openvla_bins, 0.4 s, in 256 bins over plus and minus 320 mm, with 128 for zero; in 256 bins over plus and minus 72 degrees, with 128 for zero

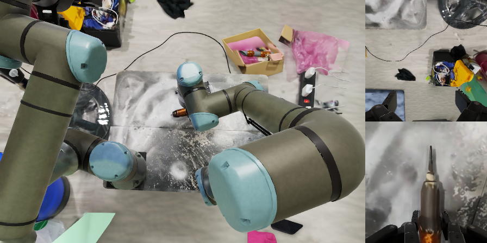R 25 -42 1025, 2 31 95, 22 93 -30, 36. L -269 -305 674, 3 -22 97, -100 -2 3, 88. Camera 981, -2 -30 -95

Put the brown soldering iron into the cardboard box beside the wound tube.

128 125 119 129 128 128 1 128 128 128 128 128 128 255
